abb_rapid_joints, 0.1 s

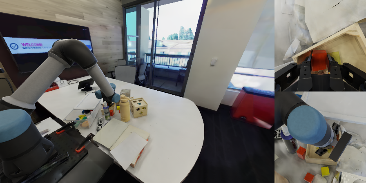R joints -184 -39 103 -153 -67 -10, 612 193 43, 1 39 -92, 12 -91 -39, 29. Camera 12 -535 646, 78 45 -43, 49 -87 0
MoveAbsJ [-183.6,-39.2,103.1,-153.3,-67.0,-10.4], vmax, fine, tool0;
g_MoveTo 29.1;

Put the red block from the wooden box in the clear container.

MoveAbsJ [-183.8,-40.6,103.4,-152.2,-67.0,-10.6], vmax, fine, tool0;
g_MoveTo 0.0;
